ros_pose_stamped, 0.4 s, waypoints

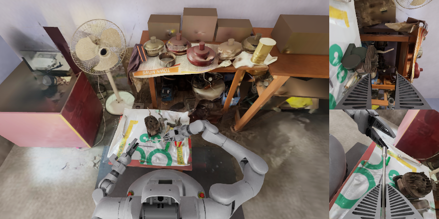R 491 5 226, 15 67 -73, 90 21 38, 8. L 474 217 198, 89 -45 1, -1 0 100, 58. Camera -93 -32 1290, 63 3 -78, 1 -100 -3
right_pose: {position: {x: 0.4910, y: 0.0048, z: 0.2256}, orientation: {x: -0.528, y: -0.766, z: -0.340, w: 0.138}}
right_gripper: {position: 0.0082}
left_pose: {position: {x: 0.4738, y: 0.2168, z: 0.1983}, orientation: {x: 0.601, y: 0.368, z: 0.373, w: 0.603}}
left_gripper: {position: 0.0585}

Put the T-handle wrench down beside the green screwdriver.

right_pose: {position: {x: 0.4579, y: -0.0125, z: 0.1062}, orientation: {x: -0.688, y: -0.636, z: -0.272, w: 0.222}}
right_gripper: {position: 0.0000}
left_pose: {position: {x: 0.4726, y: 0.2165, z: 0.1967}, orientation: {x: 0.603, y: 0.369, z: 0.372, w: 0.601}}
left_gripper: {position: 0.0601}
